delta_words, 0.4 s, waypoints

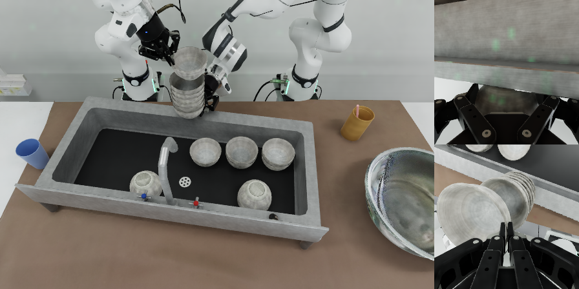R -133 530 692, 32 93 16, -93 34 -14, 6. L -90 759 697, -47 10 -88, 88 1 -47, 86. Camera 895, 1 81 58, 100 -2 0

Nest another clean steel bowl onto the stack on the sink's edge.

R left 13 down 1 away 1 tipnear 2 cw 2 tipleft 2 close 5 L right 0 close 4
